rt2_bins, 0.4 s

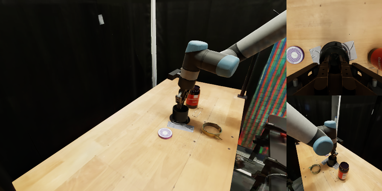R 589 84 87, 14 1 -99, 2 -100 -1, 19. Camera 339 660 464, 58 -67 -47, -77 -64 -3

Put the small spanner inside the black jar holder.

0 128 128 121 128 128 128 255
